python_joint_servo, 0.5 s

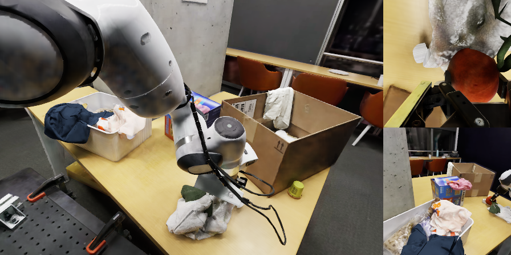R joints -31 57 9 -92 22 167 -55, 684 -286 63, 37 5 -93, -12 99 1, 59. Camera 172 -432 606, 74 44 -51, 54 -84 7
arm.servo_j([-0.546, 0.995, 0.154, -1.613, 0.382, 2.908, -0.960])
arm.gripper.move(0.059)

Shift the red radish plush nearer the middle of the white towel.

arm.servo_j([-0.579, 1.050, 0.186, -1.544, 0.376, 2.903, -0.999])
arm.gripper.move(0.021)
